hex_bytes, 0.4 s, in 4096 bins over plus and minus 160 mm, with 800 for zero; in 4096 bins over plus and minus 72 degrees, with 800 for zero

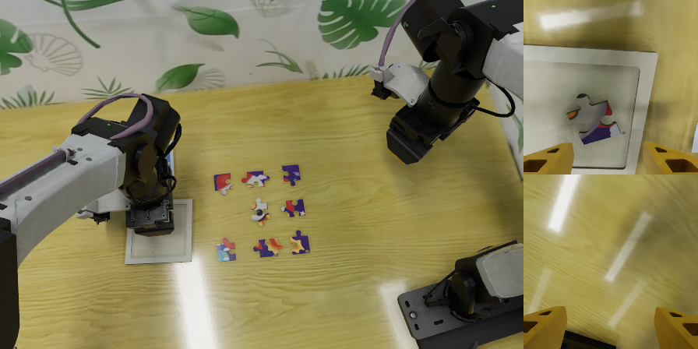R 236 611 325, 0 100 -1, 75 1 66, 55. L -171 721 250, 0 100 3, -13 -3 99, 44. Camera 753, 0 92 40, 100 0 0

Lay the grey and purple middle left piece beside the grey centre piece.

80080080080080080066D80C7FC8437FA7FE7FB85A
